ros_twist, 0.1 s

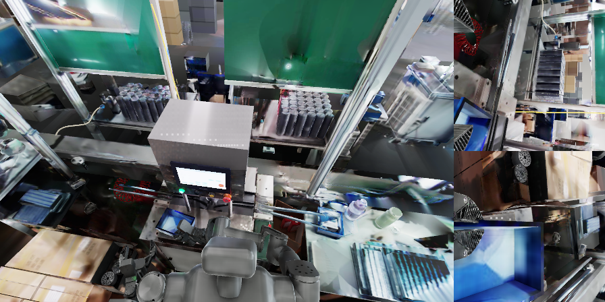R 320 301 203, 24 75 -62, 95 -31 0, 7. L 237 442 329, 93 25 -26, 26 -96 0, 105. Camera -106 -2 1402, 66 3 -75, 3 -100 -1

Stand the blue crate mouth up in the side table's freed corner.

right_twist: {linear: {x: -0.061, y: -0.068, z: 0.092}, angular: {x: 0.04, y: -0.04, z: 0.01}}
right_gripper: {position: 0.000}
left_twist: {linear: {x: 0.000, y: 0.000, z: 0.000}, angular: {x: 0.00, y: 0.00, z: 0.00}}
left_gripper: {position: 0.105}
